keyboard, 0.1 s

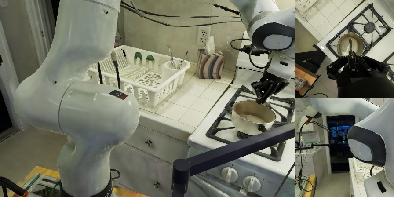R 387 474 770, -7 96 28, 96 -1 27, 9. Camera 628, 0 52 85, 100 0 0

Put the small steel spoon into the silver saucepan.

> d1 f11 s1 x8
